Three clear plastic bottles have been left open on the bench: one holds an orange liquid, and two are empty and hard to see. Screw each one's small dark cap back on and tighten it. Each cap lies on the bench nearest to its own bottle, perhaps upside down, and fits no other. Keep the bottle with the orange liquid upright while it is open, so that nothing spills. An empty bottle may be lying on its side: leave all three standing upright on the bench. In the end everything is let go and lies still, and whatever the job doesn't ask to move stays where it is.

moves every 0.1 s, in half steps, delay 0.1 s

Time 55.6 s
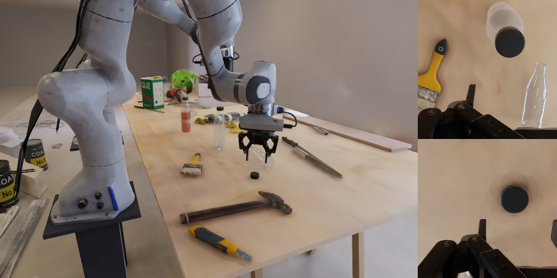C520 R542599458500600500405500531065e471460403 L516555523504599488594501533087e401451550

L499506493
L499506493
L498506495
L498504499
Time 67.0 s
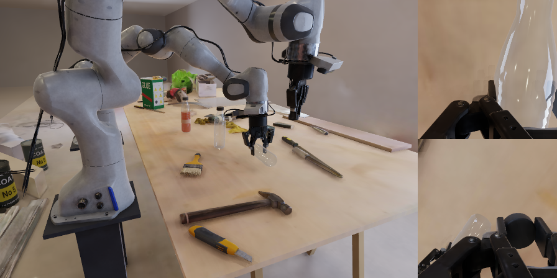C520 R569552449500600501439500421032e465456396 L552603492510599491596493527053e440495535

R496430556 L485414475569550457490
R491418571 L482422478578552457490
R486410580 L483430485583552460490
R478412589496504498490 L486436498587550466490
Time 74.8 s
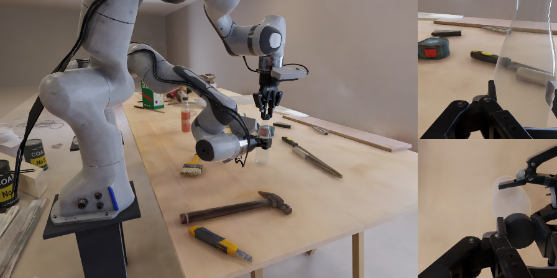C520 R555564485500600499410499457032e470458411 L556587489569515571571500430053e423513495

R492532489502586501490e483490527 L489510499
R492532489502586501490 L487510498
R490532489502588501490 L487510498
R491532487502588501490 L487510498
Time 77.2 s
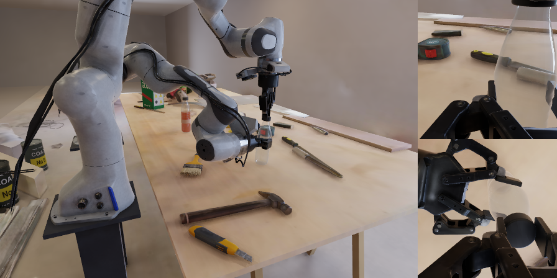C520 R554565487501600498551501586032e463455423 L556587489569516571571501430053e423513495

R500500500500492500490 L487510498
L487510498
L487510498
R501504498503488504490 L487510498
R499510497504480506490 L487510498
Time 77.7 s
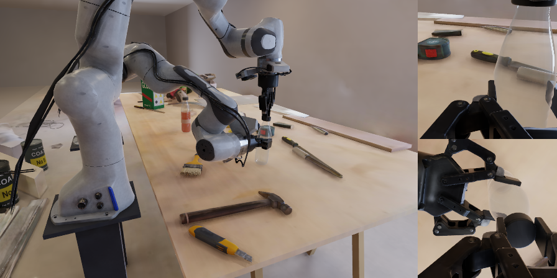C520 R554566487501600498549501587032e463455424 L556587489569516571572501430053e423513495

R499514497504474506490 L487510498
R499520497504472506490 L487510498
R499520497504474506490 L487510498
R499520497504478506490 L487510498
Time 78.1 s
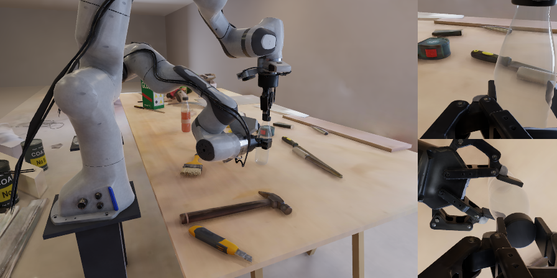C520 R554566487501600498538501592032e463455424 L556587489569516571572501430053e423513495

R499520497504484506490 L487510498
R499520497504490506490 L487510498
R501520498505520504490 L487510498
R501520498505548504490 L487510498
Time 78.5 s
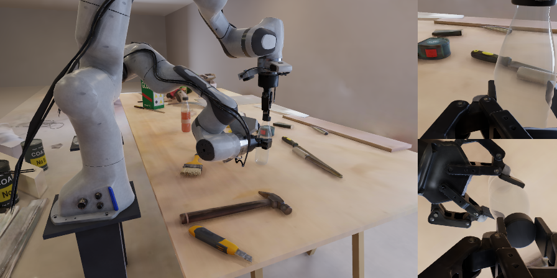C520 R554566487501600498535501594032e463455424 L556587489569516571572501430053e423513495

R501520498505570504490 L487510498
R500520500503582504490 L487510498
R501520498503588504490 L487510498
R500500500500500500490 L487510498
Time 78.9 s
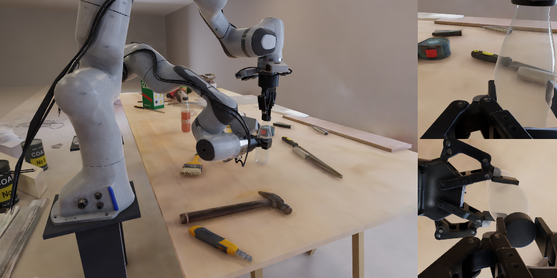C520 R554566487502600498564500577033e463455424 L556587489569516571572501430053e423513495

R500500500500500500490 L488510497
R500500500500492500490 L488510497
L488510497
L488510497
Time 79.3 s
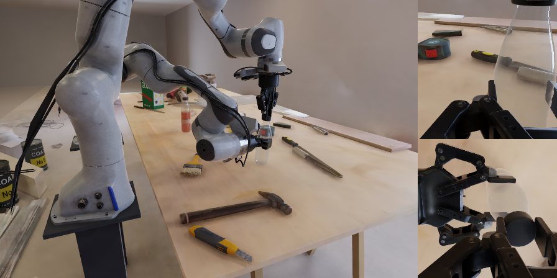C520 R555566487502600498565500576033e463455424 L556587489569516571572501430053e423513495

R500502500503516504490 L488510497
R500504500506536505490 L488510497
R500504500506556505490 L488510497
R499504502506568505490 L488510497
R497504501505556504533 L488510497499500497535
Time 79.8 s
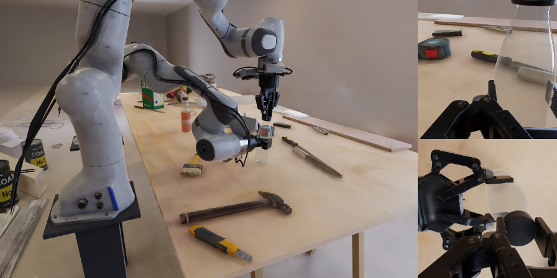C520 R555566487502600499577500564033e463455424 L556587489569516571572501430053e423513495

R496502503505538504533 L488510497499500497535
R496502503505522504533 L488510497499500497535
R494502504505514504525 L491502496499502497528
R491500505504510506516 L494492493500502496519
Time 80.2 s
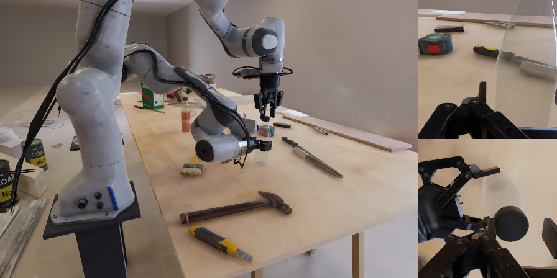C520 R556565487502600499584499554059e463455425 L554590489568517571572502431078e423513495

R491496505504508506506 L492488489501502494510
R489476504504508506500 L479482474501502494500
R488458503502508505500 L465478461501502494500
R484414501501506507500 L435470432501502494500
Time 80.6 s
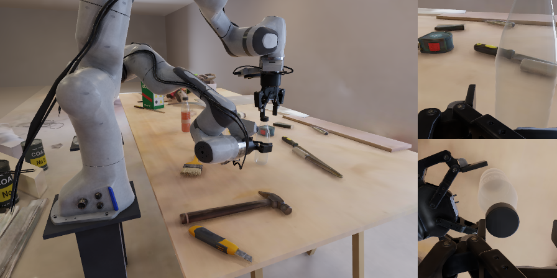C520 R557563488503600500585498553065e462455424 L553590487568517571572502431088e422513494

R480376500501506507500 L411464407499502493500
R477358498501504507500 L401458400499502493500
R474358499501504507500 L401454405499502493500
R472392498501502507500 L425458434
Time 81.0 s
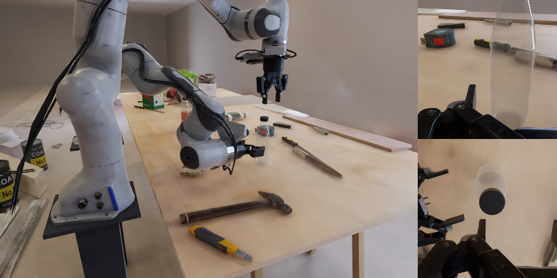C520 R558545488503600499586497551065e458453424 L540588472568516571572502430088e417512489

R472428498502500510500 L449464458
R474468499502498510500 L474472485
R476492500502498510500 L488478501
R476502500502500510500 L495480506
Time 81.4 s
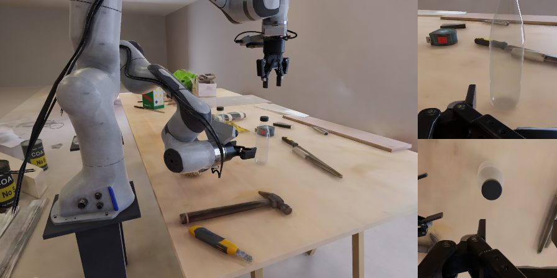C520 R558536488504600499586497551065e455451424 L534586467569516571572502430088e413510487

R476504500502500510500 L497480507
R476504500502500510500 L497480505
R476504500502500510500 L498478504
R476504500502500510500 L498478504
R476504500502500510500 L498478504
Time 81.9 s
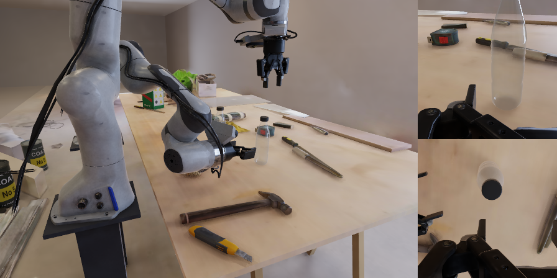C520 R557536488504600499586497551065e455451424 L534586467569516571572503430088e413510487

R480502500503500508500 L498478504
R487500498502498505500 L498478504
R495498497 L498478504
R497498496 L499480502
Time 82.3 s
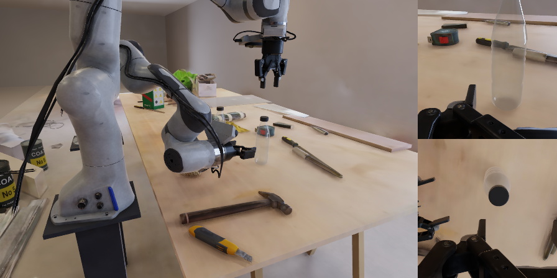C520 R555536488500600500586500551065e455451424 L534585467568516571572501431088e413509487

R497498496 L497484501
R497498496 L498490499
R497498496 L499496497
R498498495 L500498496
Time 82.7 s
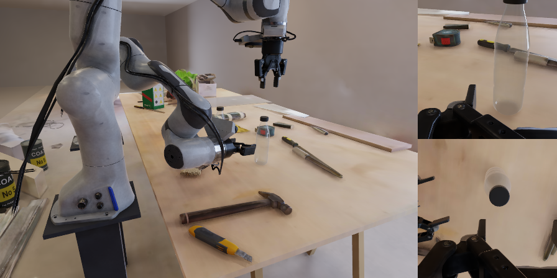C520 R555536488500600500586500551065e455451424 L534584468568516572573500431088e413508487

R498498495 L501498494
R500498496 L502498492
R499498497 L502496492
L502496492
L503496495
R499498497 L503496495
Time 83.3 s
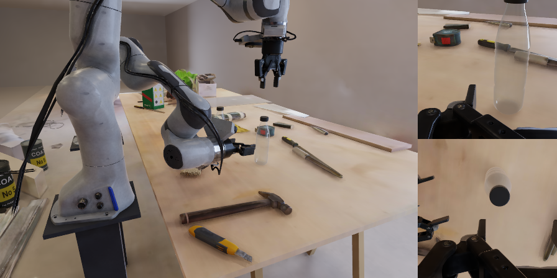C520 R555536488500600500586500551065e455451424 L533584468568516571572500431088e412507487

R499498497 L503496495
L503496495
L504496495
L504496495
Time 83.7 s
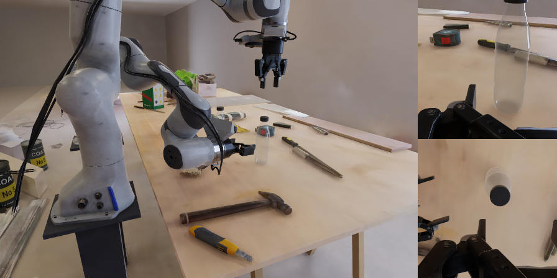C520 R555536488500600500586500551065e455451423 L533584468568516571572500431088e412507487

L504496495
L504496495
L504496495
L504498497
L504500497
L504502497
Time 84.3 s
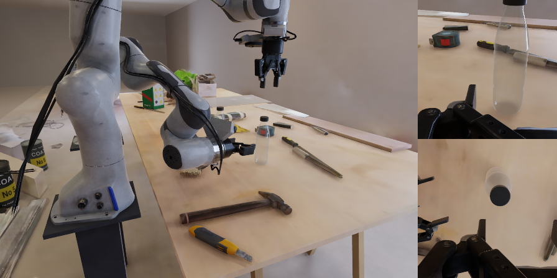C520 R555536488500600500586500551065e455451423 L533583467568515571572500431088e412507487

L505502498
L505502498
L505502498
L505502498
L505502498
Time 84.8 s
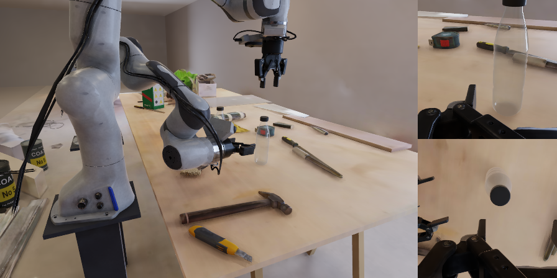C520 R555536488500600500586500551065e455451423 L533583467569515571572500431088e412507487

done
